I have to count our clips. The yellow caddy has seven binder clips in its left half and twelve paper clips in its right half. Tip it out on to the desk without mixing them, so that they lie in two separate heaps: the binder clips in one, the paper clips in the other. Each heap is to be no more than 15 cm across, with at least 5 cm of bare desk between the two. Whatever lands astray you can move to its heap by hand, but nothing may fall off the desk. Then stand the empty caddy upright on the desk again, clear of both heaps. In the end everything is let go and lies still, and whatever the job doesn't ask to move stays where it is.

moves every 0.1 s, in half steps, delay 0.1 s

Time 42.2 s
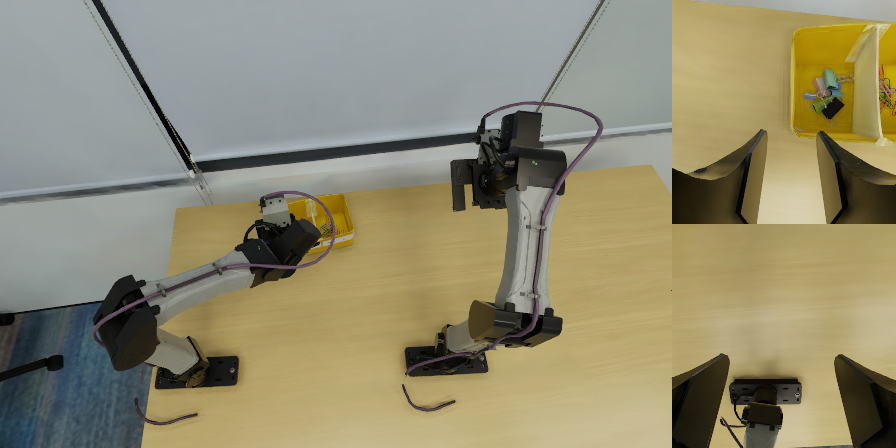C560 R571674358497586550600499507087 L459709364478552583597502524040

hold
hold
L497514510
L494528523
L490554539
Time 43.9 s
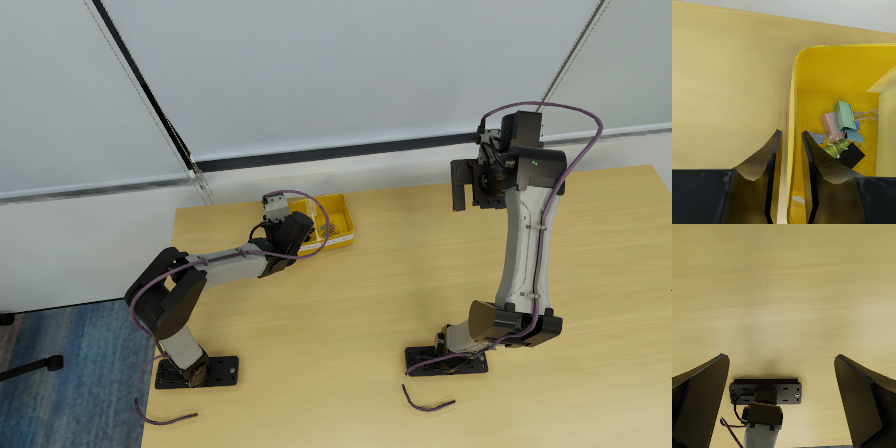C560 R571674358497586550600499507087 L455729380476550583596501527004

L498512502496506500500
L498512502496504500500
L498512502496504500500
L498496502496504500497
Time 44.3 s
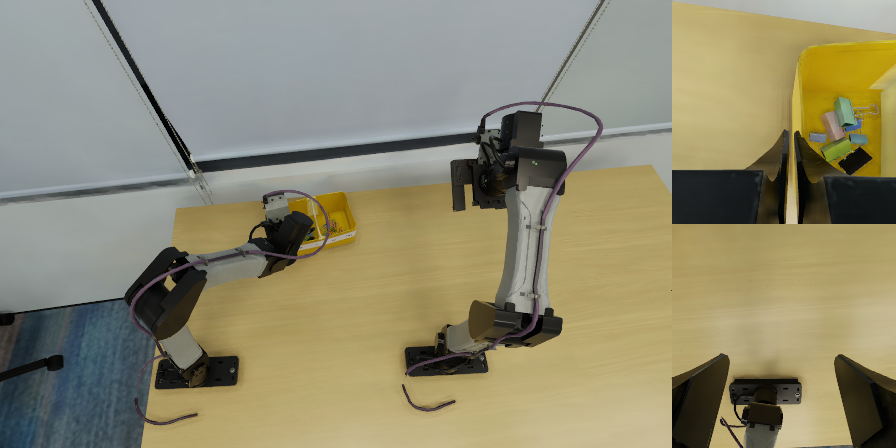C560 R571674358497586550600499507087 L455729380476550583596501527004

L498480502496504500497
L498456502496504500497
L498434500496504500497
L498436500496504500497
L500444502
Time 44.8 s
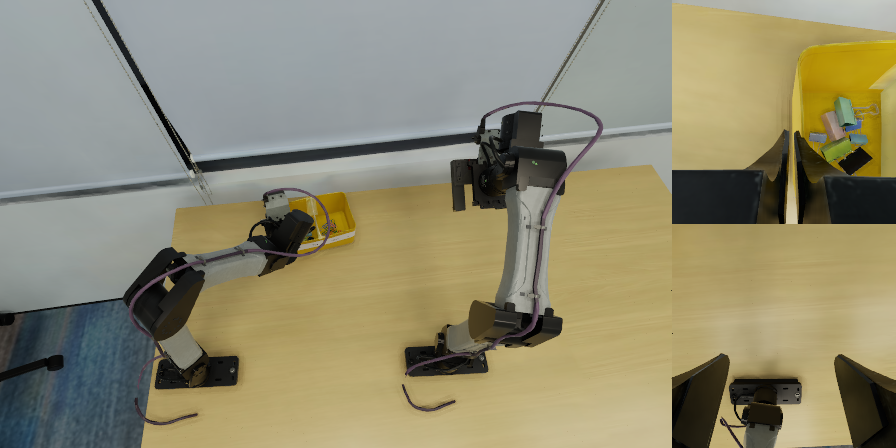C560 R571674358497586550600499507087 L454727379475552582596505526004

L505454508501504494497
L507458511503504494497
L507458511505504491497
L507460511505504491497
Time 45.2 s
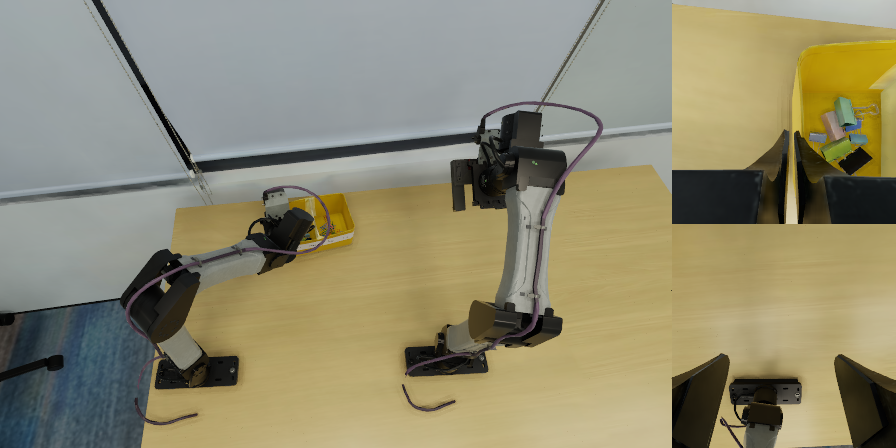C560 R571674358497586550600499507087 L454726379475553581596506526004

L507460511505504491497
L507460511505504491497
L507460511505504491497
L507460511505504491497
L507460511505502491497
L507466513507500491497
L507478511505500493497
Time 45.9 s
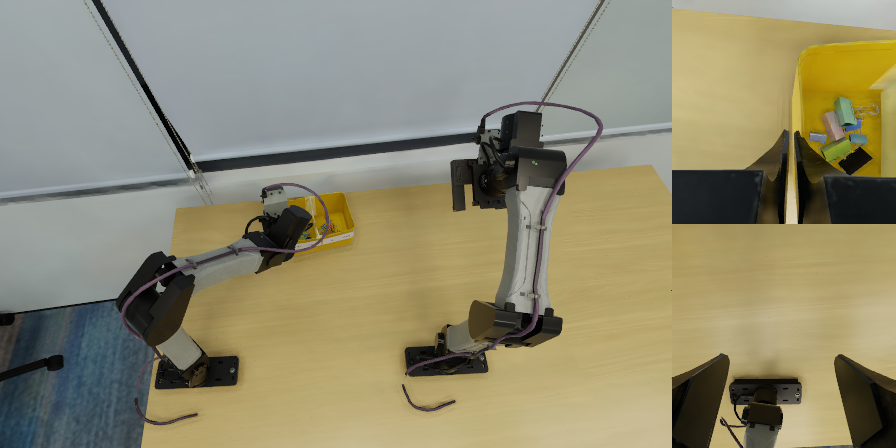C560 R571674358497586550600499507087 L454722379477553582597504524004

L505490508
L503492506
L503492506
L503492508
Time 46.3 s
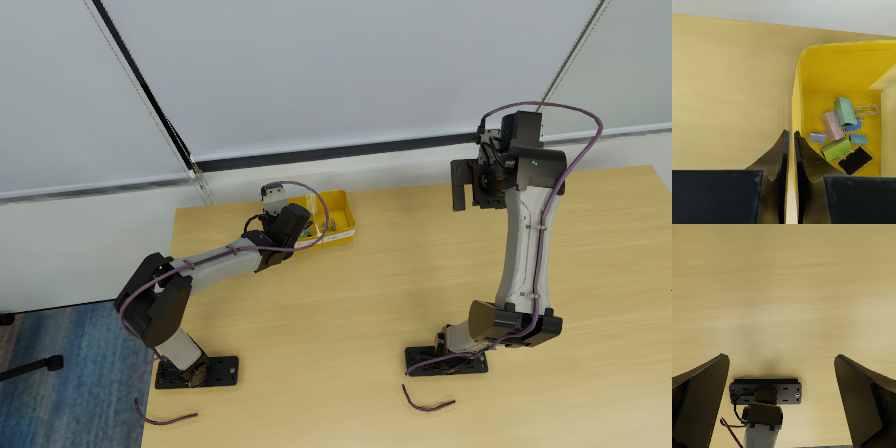C560 R571674358497586550600499507087 L454722379477553582597505524004

L505492508
L505492508
L505490508
L505490508
L505492508
L505490508
L505490508
L505490508
L499478510502506502497
L493464513499514508497
L486436520494532519497
L480416524491548529497
L485408526490560535497
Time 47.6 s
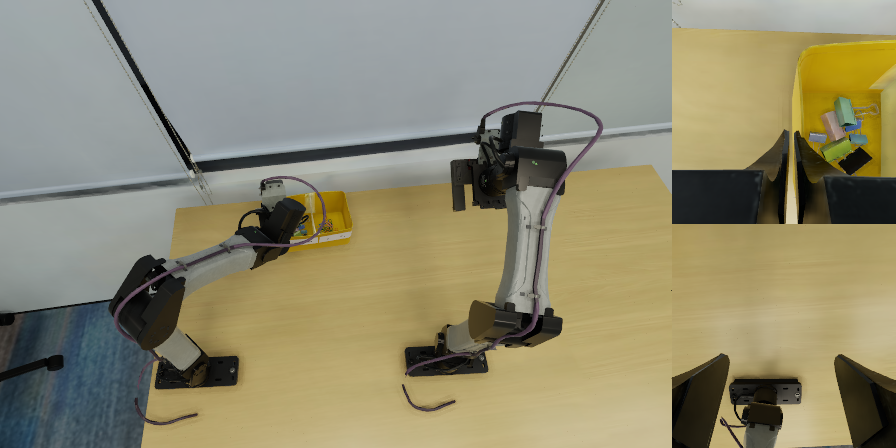C560 R571674358497586550600499507087 L452715381482554582598512513004

L493416525486568540497
L504432520485574544497
L510446515481578546497
L517454510481580546497
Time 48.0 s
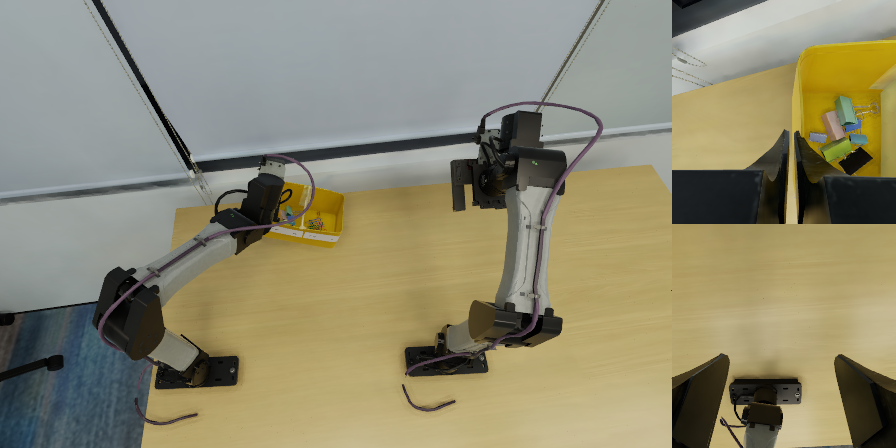C560 R571674358497586550600499507087 L449702386497556583594530483004

L523456508483580546497
L530464503483580546497
L532478501483580546497
L536496496479578549497
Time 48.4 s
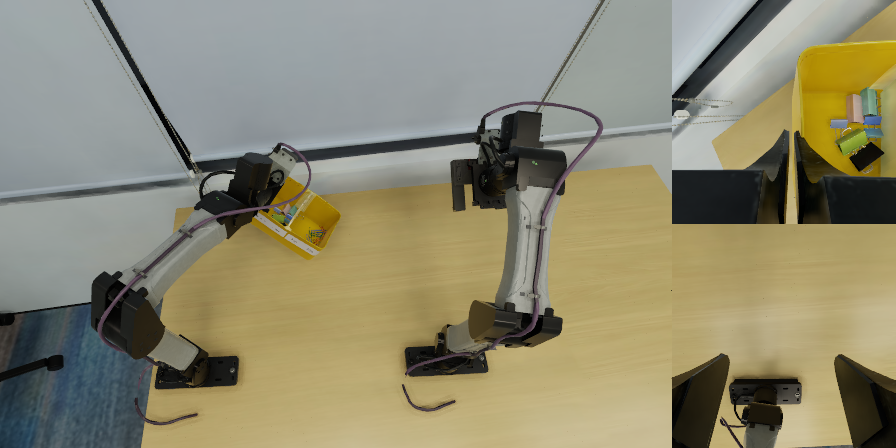C560 R571674358497586550600499507087 L451690387513560579575546452004

L538516494477576551497
L541532488476576553497
L544538479476576555497
L545544471476576555497
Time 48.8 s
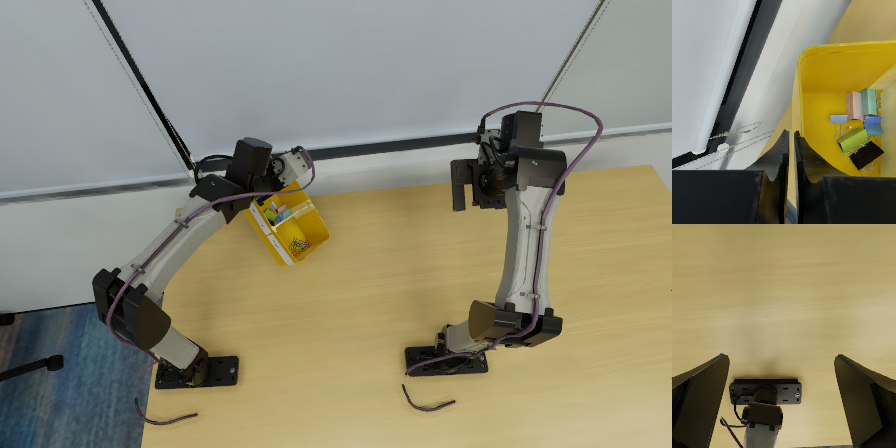C560 R571674358497586550600499507087 L455686387522569569543556430004

L548548465478576555497
L550558456478576557497
L547564451478574559497
L543572447480572560497
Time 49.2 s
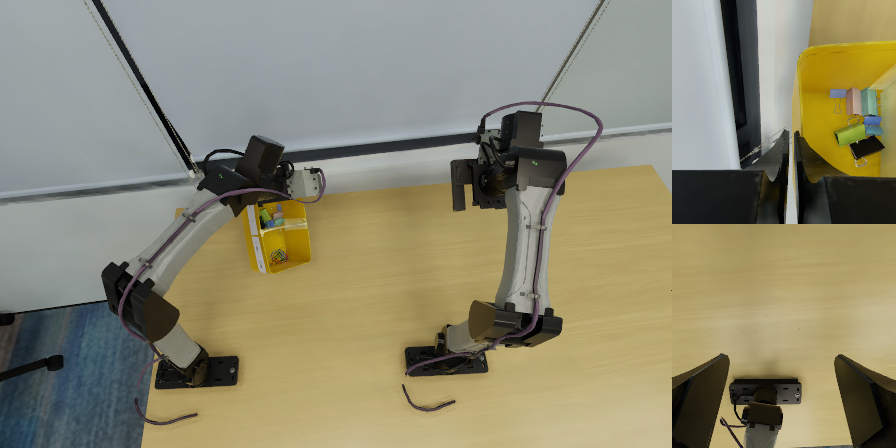C560 R571674358497586550600499507087 L460688381525578557503558419004

L538578442481570562497
L528588439483568564497
L519598434485564568497
L526624445488552578497
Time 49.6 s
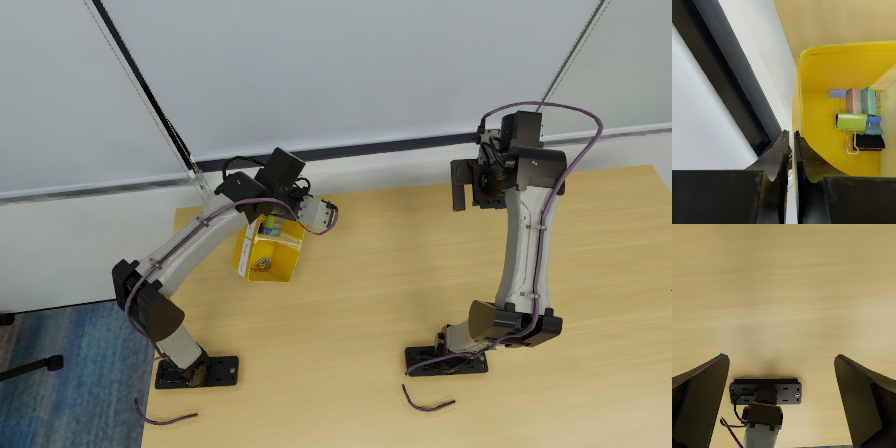C560 R571674358497586550600499507087 L467693373523585547464552423004

L537638454491542585497
L539626474496528575497
L525610487497518565497
L498568498499508546497
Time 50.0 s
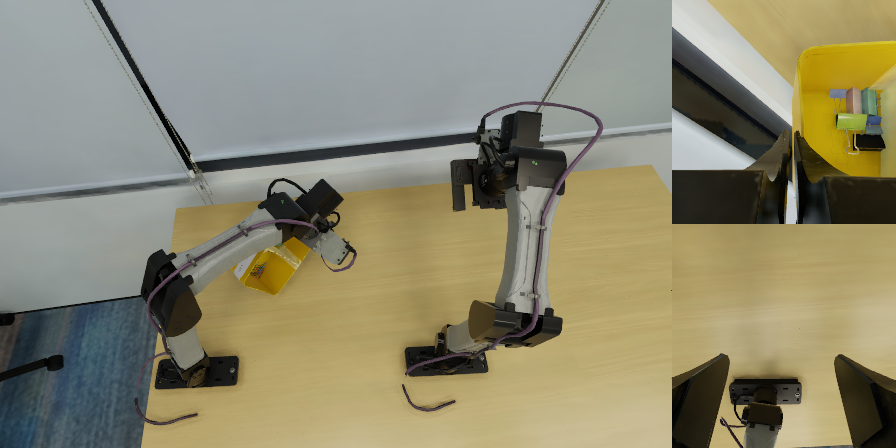C560 R571674358497586550600499507087 L477710366505590543437536431004

L482536504500504534497
L482520502501502524497
L482522498498502522497
L481530494494504523497
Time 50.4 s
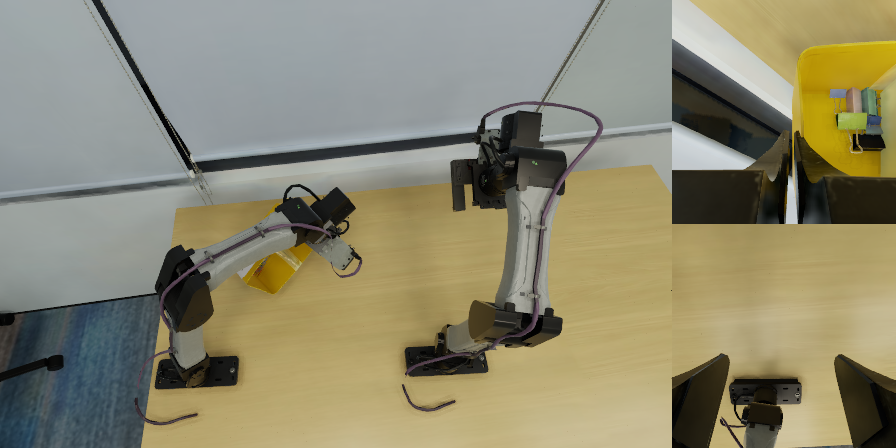C560 R571674358497586550600499507087 L477710368501589545436535432004

L481530494494504523497
L483530494494504523497
L483530492494504523497
L483530492494504523497
L483532494494504521497
L483532494492504521497
L483532494492504521497
L483532492492504521497
L485532492492504521497
L485532492492504521497
L485532492492504521497
L485532492492504521497
L485532492492504521497
L485528492494504521497
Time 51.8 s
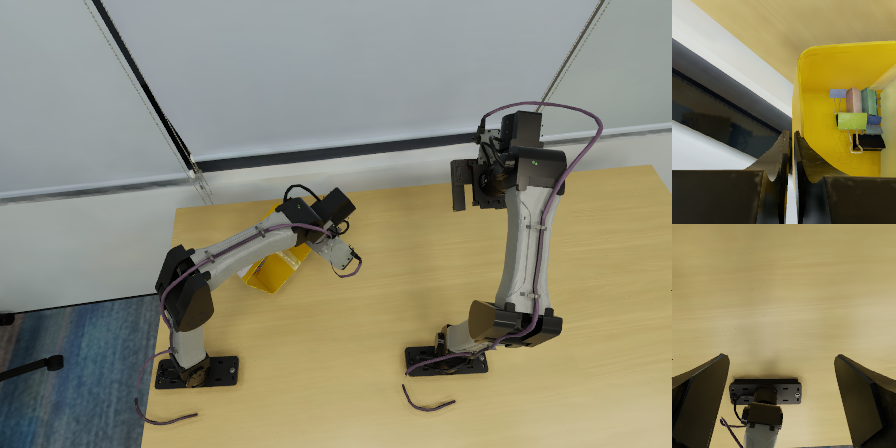C560 R571674358497586550600499507087 L476711368499589545435533432004

L487522493496502517497
L491510495497502510497
L494504497499502506497
L496504496
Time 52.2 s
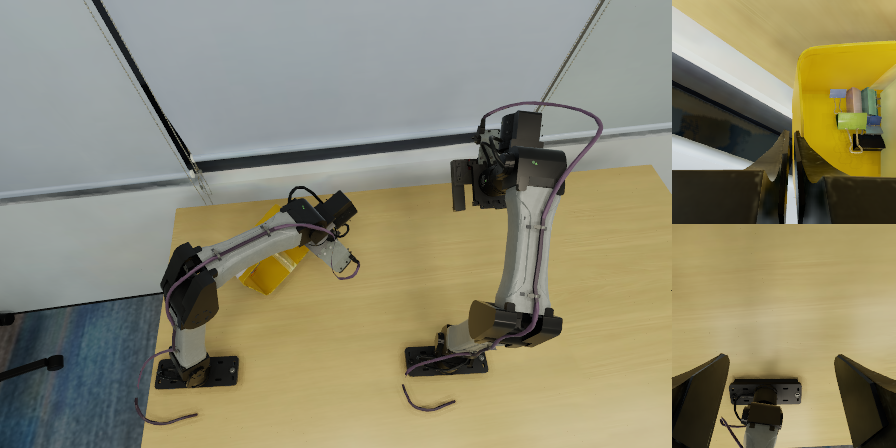C560 R571674358497586550600499507087 L475714368494590543433529432004

L496504496
L498504496
L498504496
L513524495506500517497
L532542495514502533497
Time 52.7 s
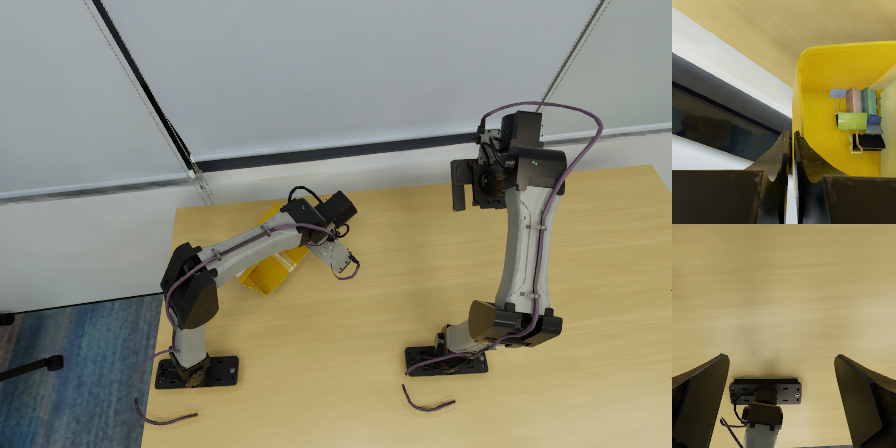C560 R571674358497586550600499507087 L475714368494590544432528432004

L545552491521502542497
L543550487523498546497
L527530489529494543497
L515514494533492541497
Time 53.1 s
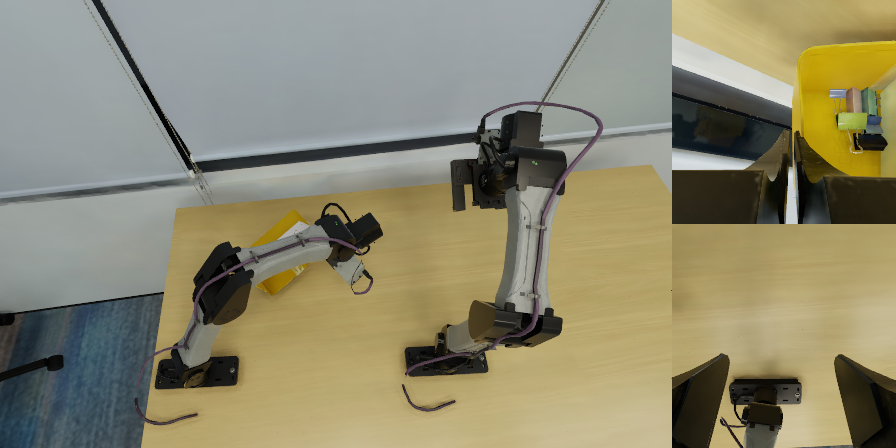C560 R571674358497586550600499507087 L486724366479583552424520438004

L503506494532492537497
L499504490530492537497
L493502489528492533497
L493500489526492531497
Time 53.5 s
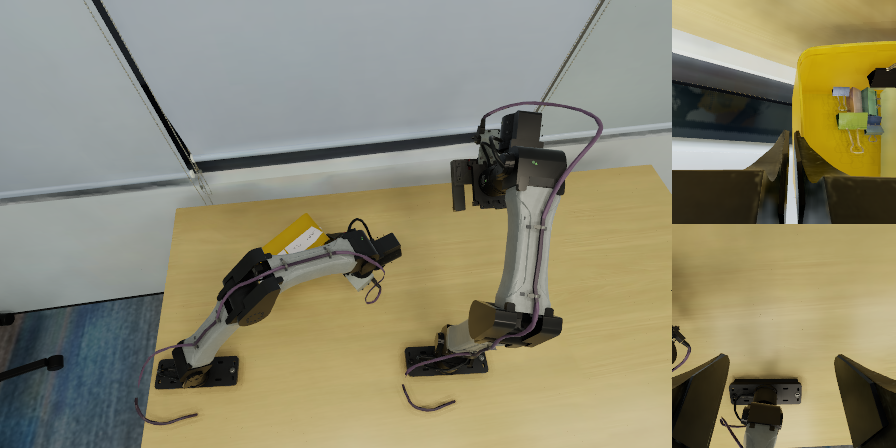C560 R571674358497586550600499507087 L490726366467571562422517439004

L491498487523494528497
L490496485523494526497
L488494485520496522497
L488494485516498518497
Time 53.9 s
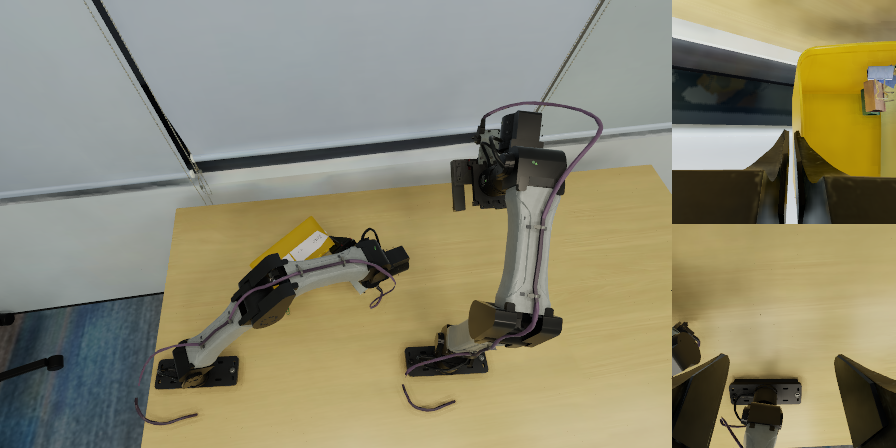C560 R571674358497586550600499507087 L491727364460562568422516440004

L486494485514498517497
L487494487512498515497
L486496485510500515497
L488496485510502515497
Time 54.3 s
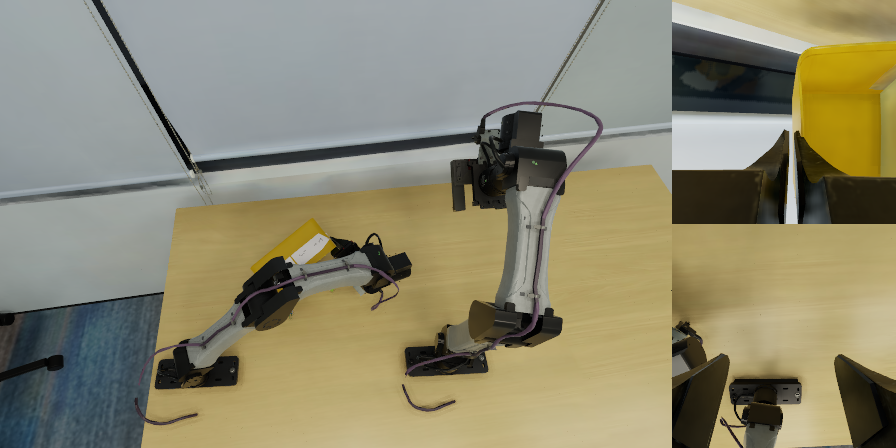C560 R571674358497586550600499507087 L491726364459557571422519440004

L488494483509502513497
L486494483507502513497
L485474469515506508497
L483454458523510506497
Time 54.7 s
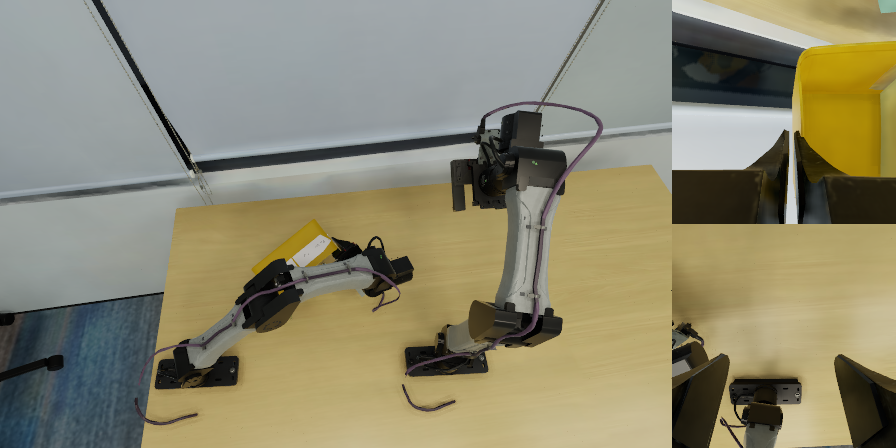C560 R571674358497586550600499507087 L492725362459554574421520442004

L484430443534514500497
L494402440545518491497
L493402451549518487497
L486418461545516489497
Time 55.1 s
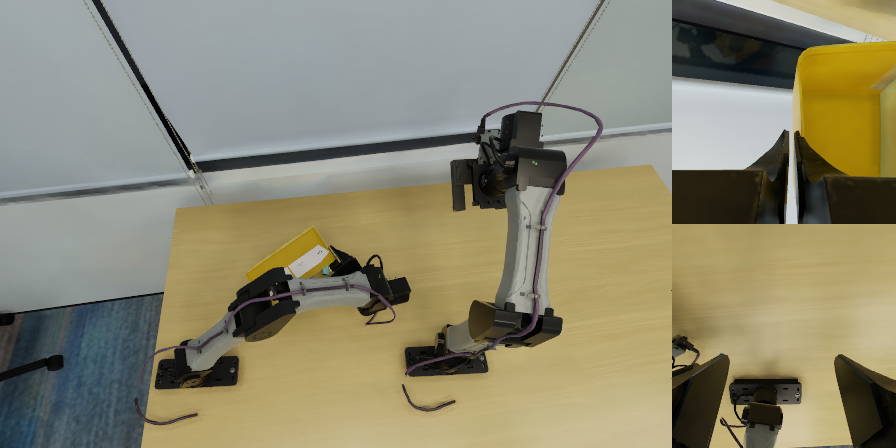C560 R571674358497586550600499507087 L491718353466543584416527453004

L476440484535510492497
L472452499525506493497
L469444513514498482497
L466432522505492475497
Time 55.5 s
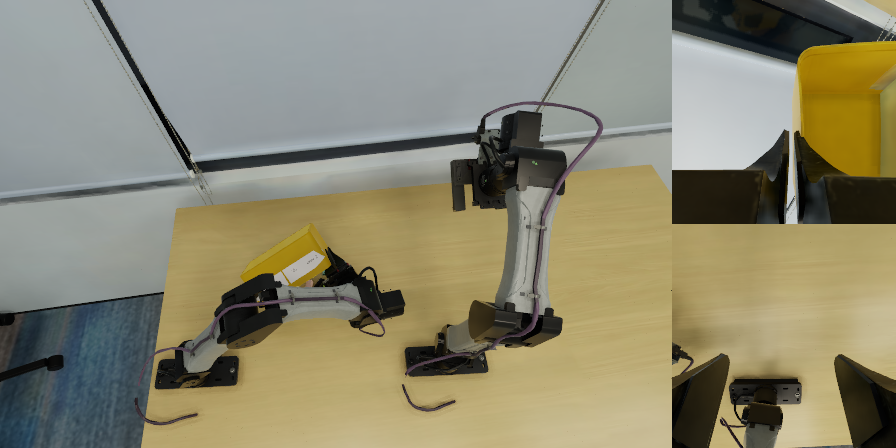C560 R571674358497586550600499507087 L489714351472534590416535460004

L448414540495480456497
L429406554484472443497
L420410559478466430497
L411420556474466426497
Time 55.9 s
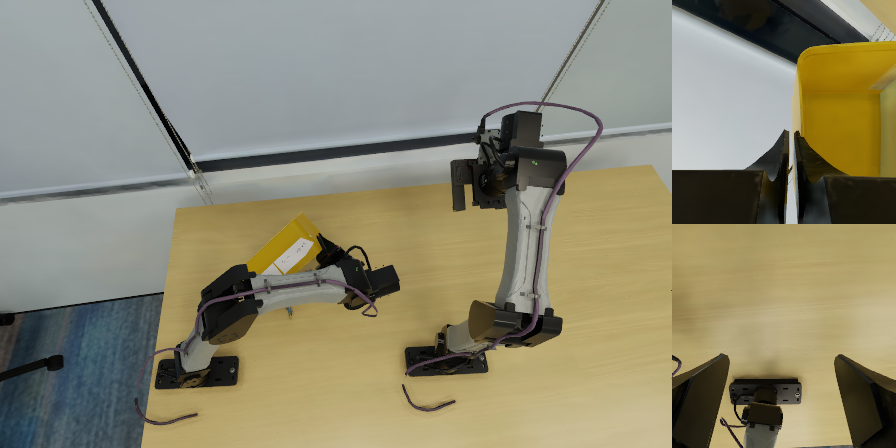C560 R571674358497586550600499507087 L483701360471545585433553449004

L406448546472466427497
L406474540468468427497
L406486538468468425497
L409486536467468421497
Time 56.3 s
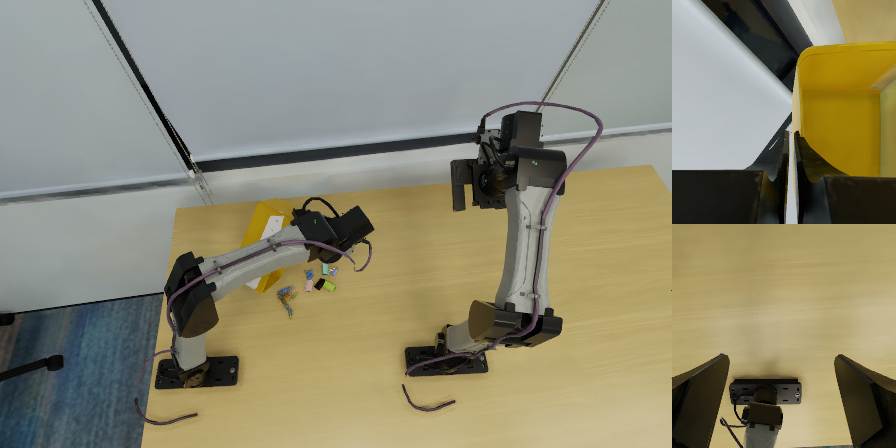C560 R571674358497586550600499507087 L467694370474564572465563431004

L413484533471468415497
L417484531472468412497
L420498527474470410497
L428510524474470410497
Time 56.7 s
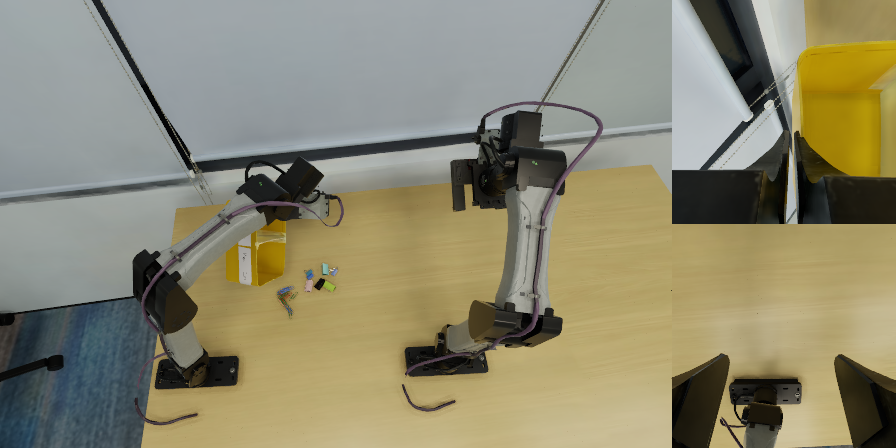C560 R571674358497586550600499507087 L448693379486581557504558419004

L438532521476472408497
L446548520478472406497
L454570519480472406497
L460578520482472403497
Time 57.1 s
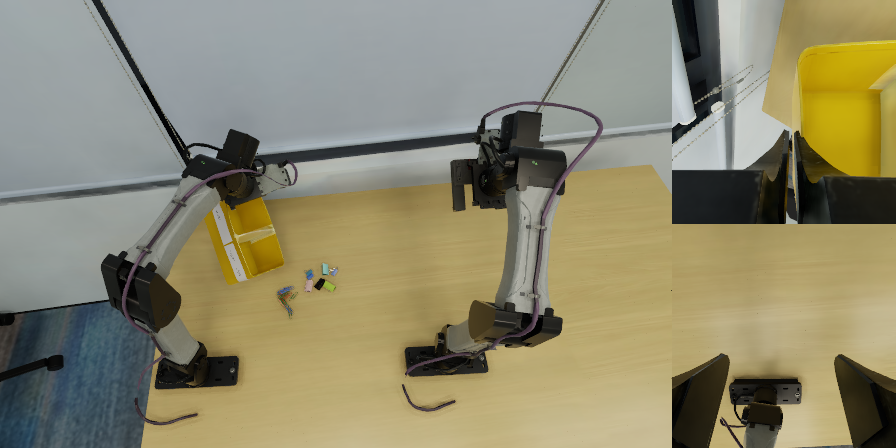C560 R571674358497586550600499507087 L429700383505589544541539417004

L474580521486474405497
L484578524490476409497
L506560521496484424497
L522550520497490438497
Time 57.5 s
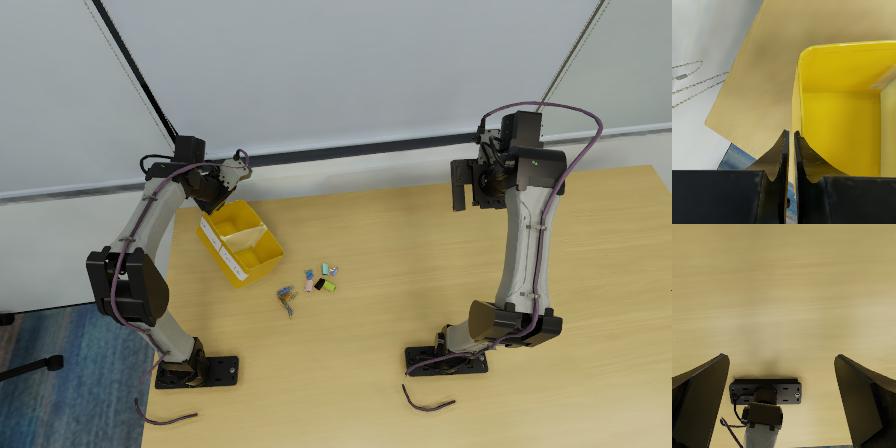C560 R571674358497586550600499507087 L417712385528587540565514425004

L538528514499498454497
L541514510502500464497
L539506506501502472497
L532506503499500476497
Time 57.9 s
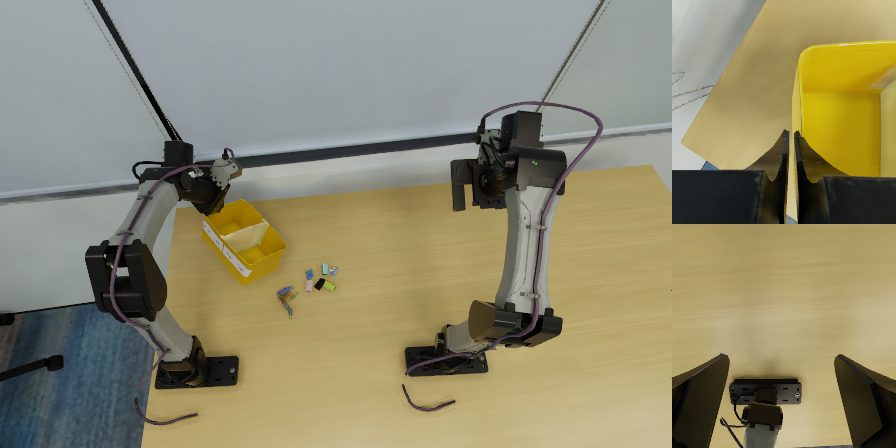C560 R571674358497586550600499507087 L418715387536584541567507426004

L530508499500500478497
L528508499500500478497
L528508499500500478497
L528508499498500478497
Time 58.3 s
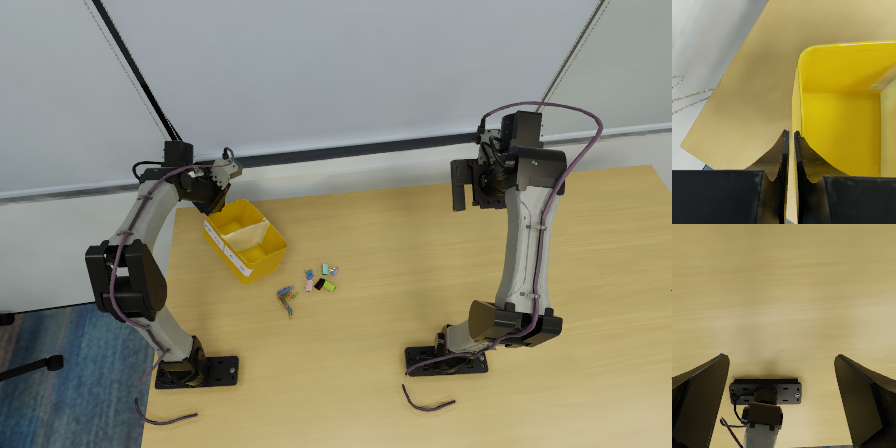C560 R571674358497586550600499507087 L418715387537583541567507426004

L526508497498500480497
L526508497498500480497
L526508497498500480497
L526510497498500480497
L526508497498500480497
L526508497498500480497
L526508497498500480497
L526508497498500480497
L526508497498500480497
L524508497498500482497
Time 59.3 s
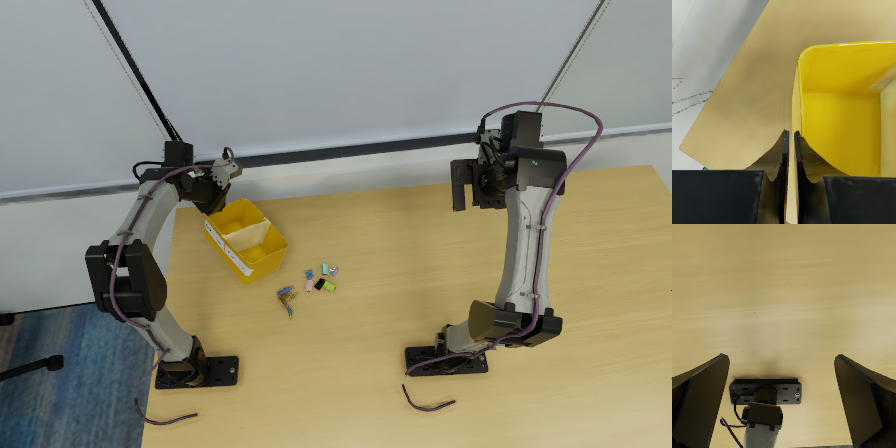C560 R571674358497586550600499507087 L419715387539582541567505426004

L518504500498500484497
L512502501501500490497
L508500501501500492497
L508502499499500494497
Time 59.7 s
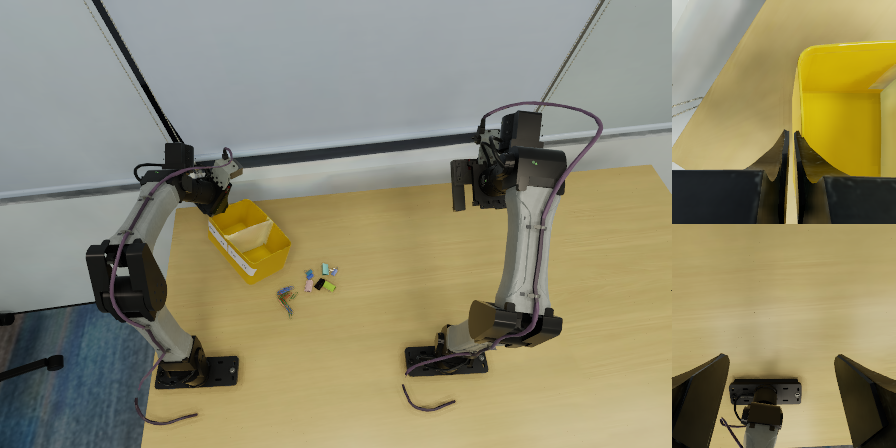C560 R571674358497586550600499507087 L420716387542581541568502426004

L508498499499502494497
L508498501499502494497
L508498501499502494497
L524498499499508494497
L540496498500516496497
L578494496500534496497
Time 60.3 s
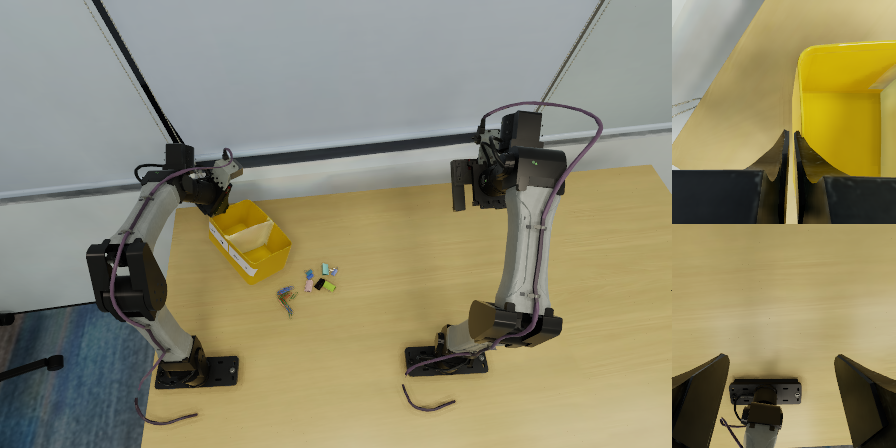C560 R571674358497586550600499507087 L421716387543581540567501426004

L610492492500550496497
L634484492502562496497
L637480487502564496497
L633480484500564496497
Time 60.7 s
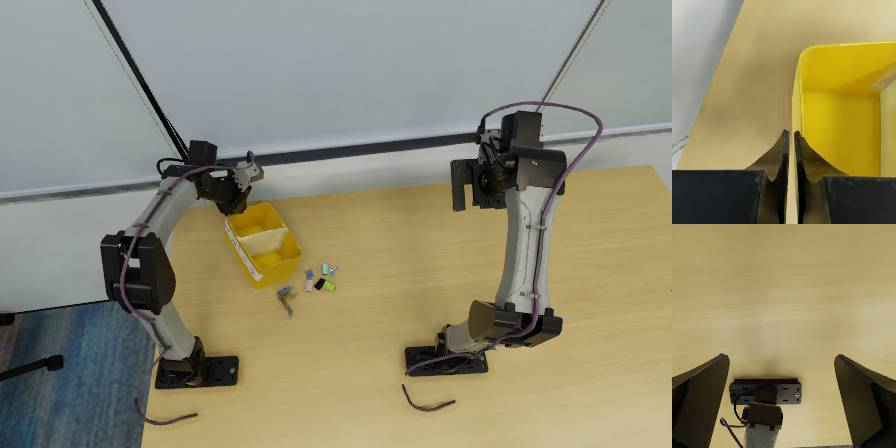C560 R571674358497586550600499507087 L438717387551581528548501412004

L629484480498566498497
L611498462498556498497
L590512442496548498497
L555516436494532499497
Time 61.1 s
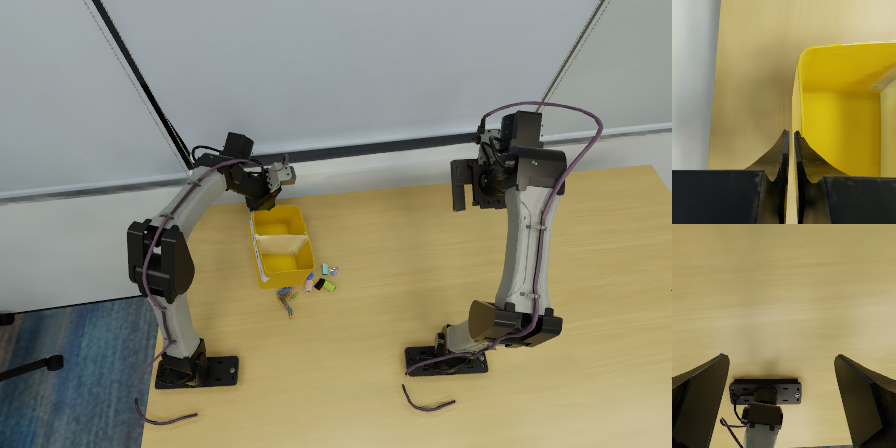C560 R571674358497586550600499507087 L456717385557581515522503403004

L530520440494520499497
L511510457496512496497
L509492473502508496497
L513470491507508493497
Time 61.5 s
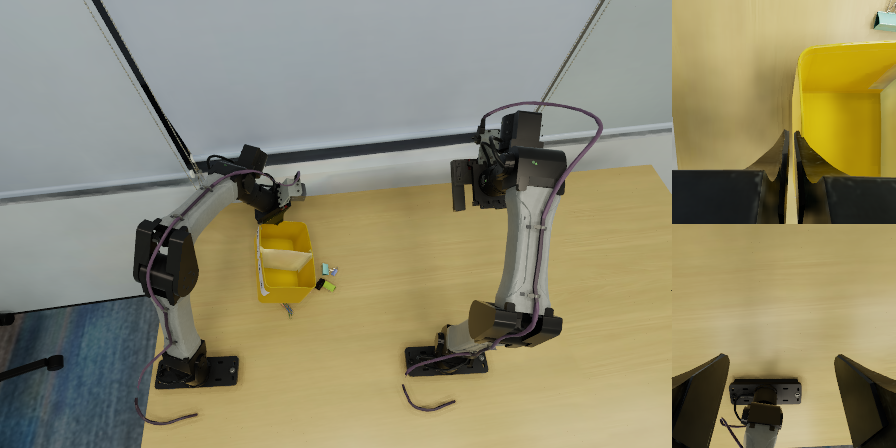C560 R571674358497586550600499507087 L458724378556583506517496402004

L513466493509508493497
L511466491507508493497
L511466491507508493497
L511466489507508493497
L513466489507508493497
L511466489507508493497
L511466489507508493497
L511466489507508493497
L511466489507508493497
L511466489507508493497
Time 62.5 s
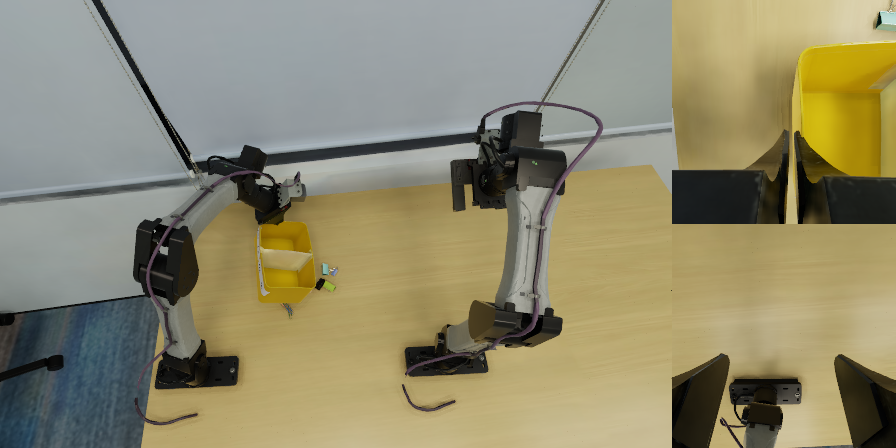C560 R571674358497586550600499507087 L458723379556582507516498401004

L511470489505506493497
L509482489502504496497
L507496489
L503506492
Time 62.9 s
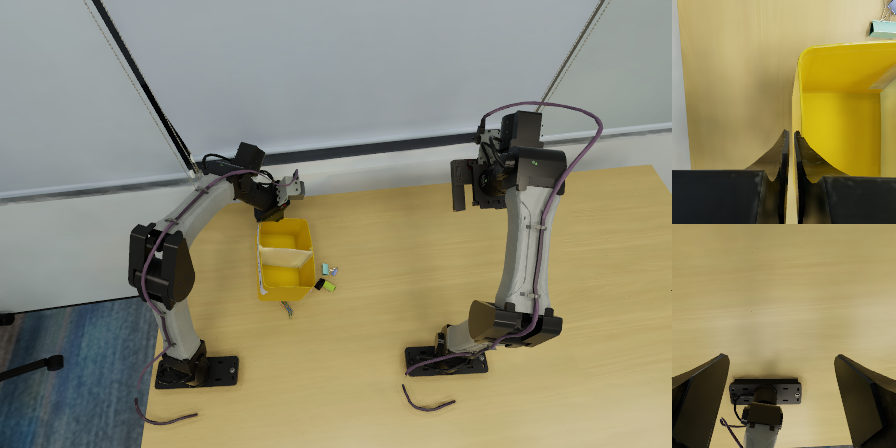C560 R571674358497586550600499507087 L459719379559580509514501401004

L503506492
L501506492
L503506492
L503506492
L501506492
L501506492
L501506492
L501506492
L497526488494502501497
L492546485494502503497
L493556487494502503497
L496550500
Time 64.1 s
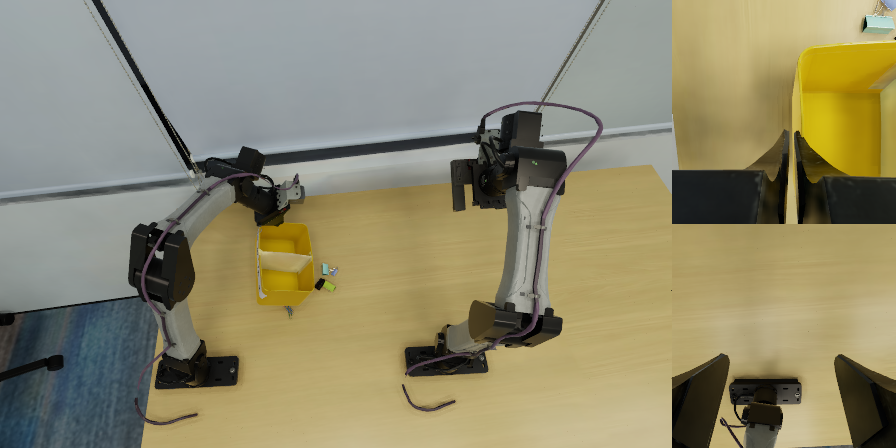C560 R571674358497586550600499507087 L458724375558581505513497401004

L501532514
L503530514
L507528511
L511526511
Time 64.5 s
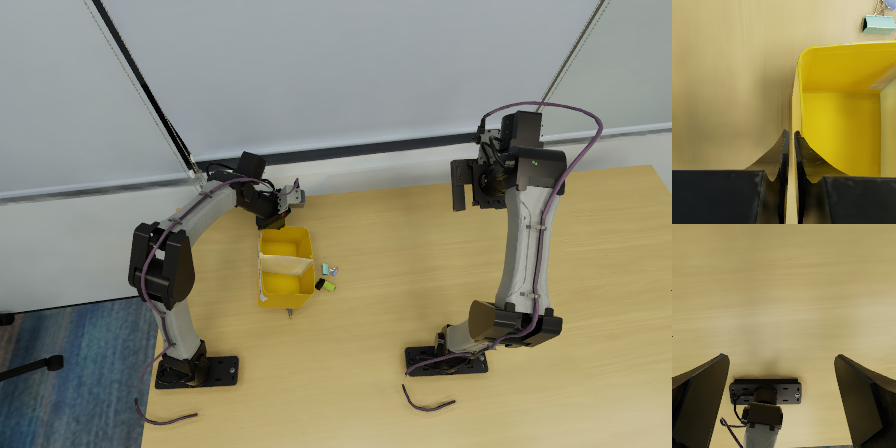C560 R571674358497586550600499507087 L460725376560579506512499401004

L529526511
L544526513499496506497
L552526521499494506497
L553524528499492506497
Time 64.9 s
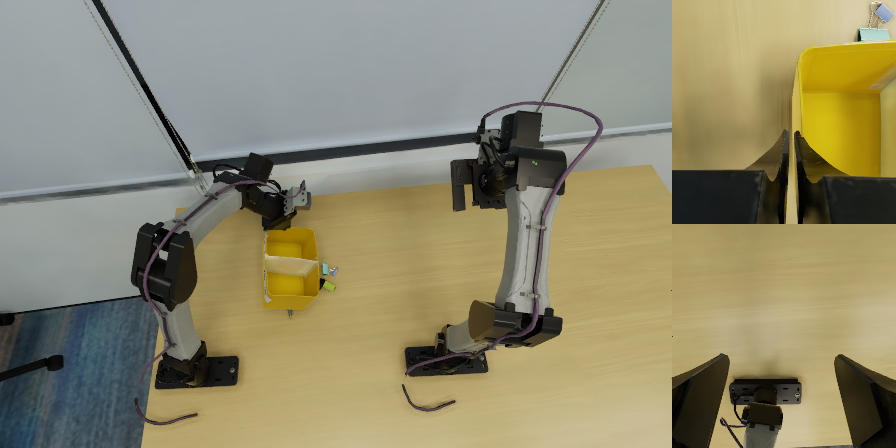C560 R571674358497586550600499507087 L466725375561579505509500400004

L537524530499490506497
L529524531497488506497
L523524528497488506497
L525524529499490506497
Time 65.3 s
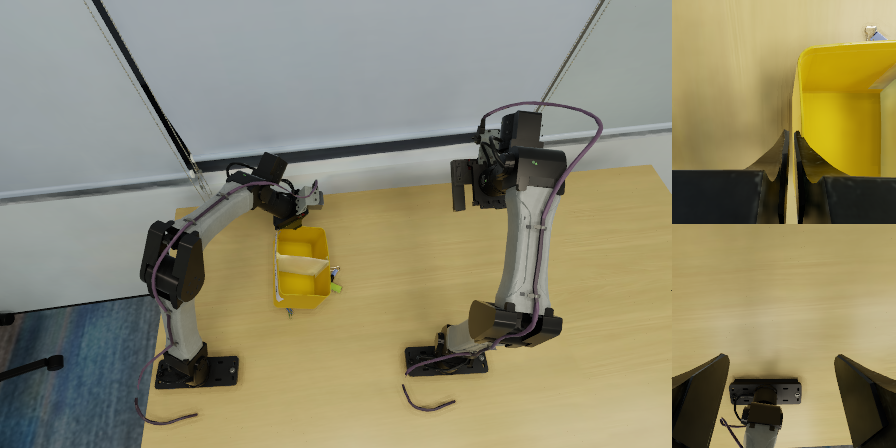C560 R571674358497586550600499507087 L472725376561579506509500400004

L523524526499492506497
L521524526499492506497
L519522526499492506497
L519522526499490506497
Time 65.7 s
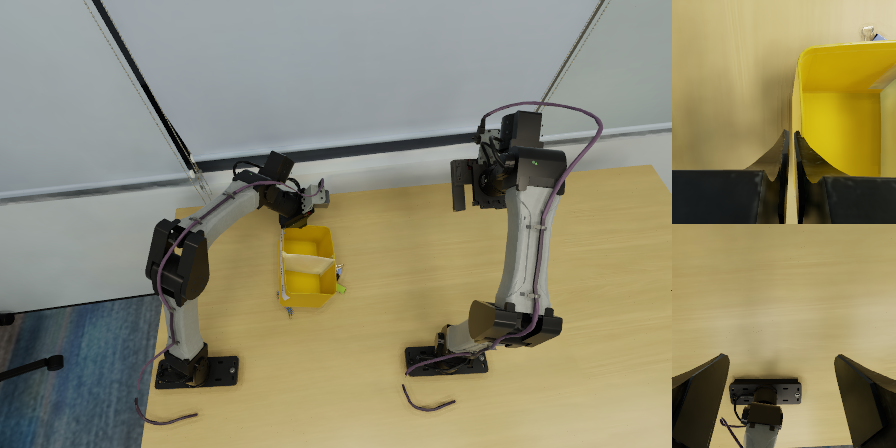C560 R571674358497586550600499507087 L475725377561579505509500400004

L519522526499490506497
L515522525499492506497
L511522525501492506497
L505522524501492506497
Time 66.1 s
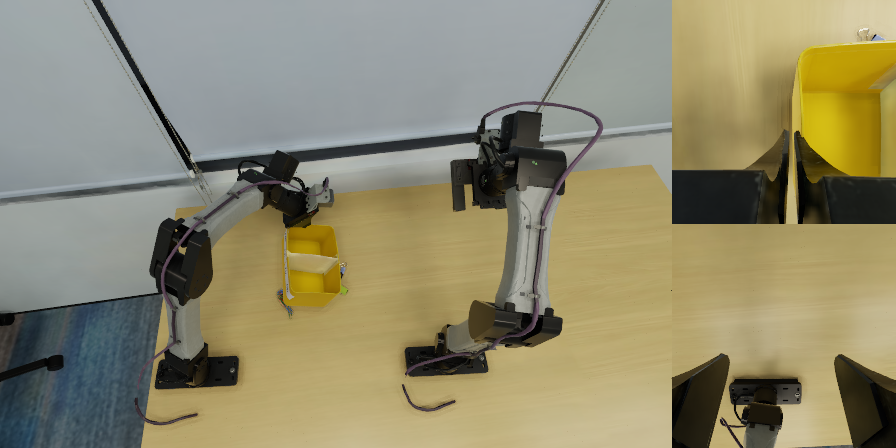C560 R571674358497586550600499507087 L478725377561579506510500400004

L503522524499492506497
L502522522501492506497
L502522522501492506497
L502522522499492506497
L502524522499492506497
L502522522499492506497
L502524522499492506497
L502522522501492506497
L502522522501492506497
L502524522501492506497
L502524522501492506497
L502522522501492506497
L502522522500492504497
L502522522500494504497
L502524522499494506497
L502524520499494506497
L502522520498494504497
L500522520499494506497
L500522520499494506497
L502522520499494506497
L500522520499494506497
L500524520499494506497
L500522520499494506497
L498502522499494506497
L497480525499494506497
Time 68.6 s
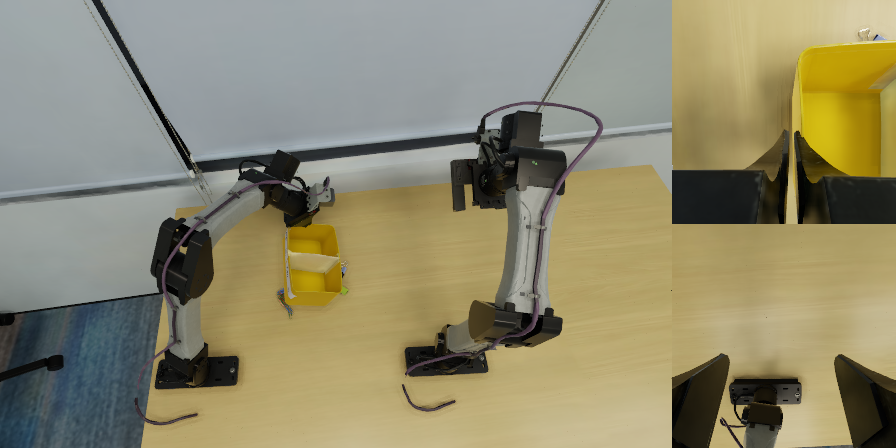C560 R571674358497586550600499507087 L478724378560579506510500401004

L489434527498492504497
L481398528499492506497
L450418523498474502497
L418454519498458500497
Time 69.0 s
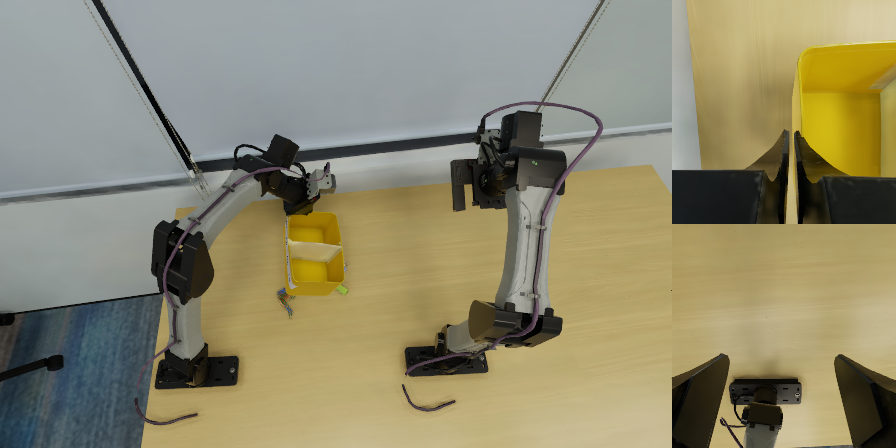C560 R571674358497586550600499507087 L480707382563577512511506401004

L391508512496442498497
L390512522505434493497
L404502539519430488497
L411494554525428485497
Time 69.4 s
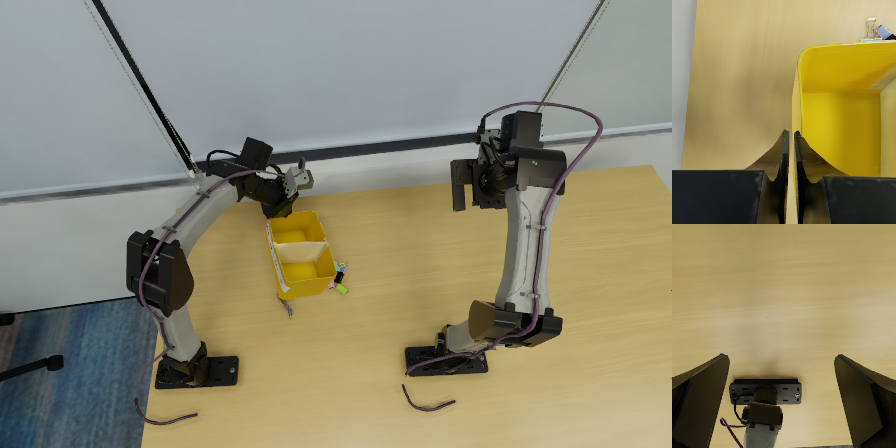C560 R571674358497586550600499507087 L462712378558578522537499407004

L412492562528426483497
L411492566528426483497
L408492564528426483497
L406486564531426485497
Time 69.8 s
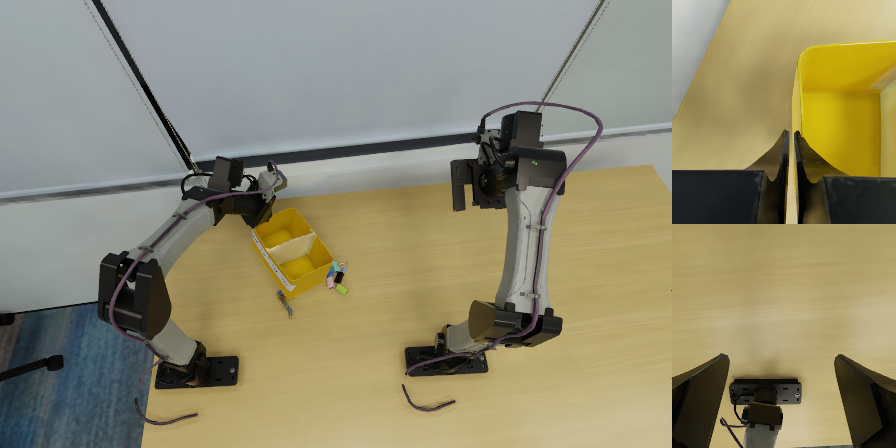C560 R571674358497586550600499507087 L449715380552573544564501423004

L402484565533424484497
L400482563533424484497
L398480563533422484497
L394478562535422484497
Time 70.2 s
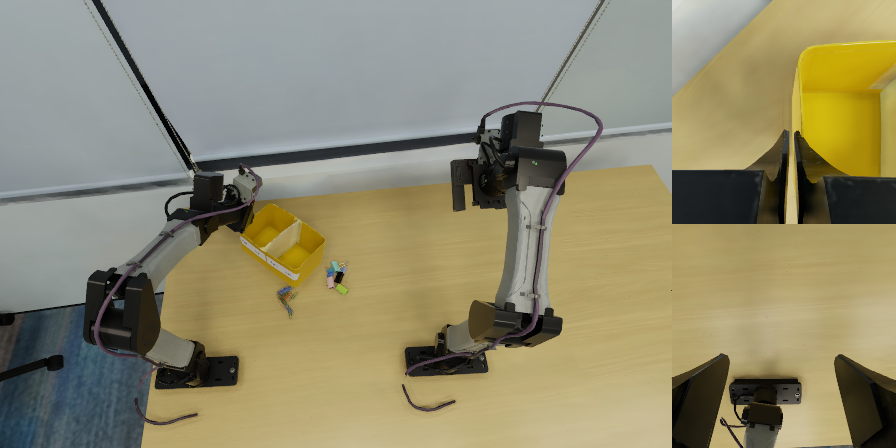C560 R571674358497586550600499507087 L435719382538568563585502447004

L402496559533428484497
L407512556533434486497
L435526553529450491497
L457534553527466493497
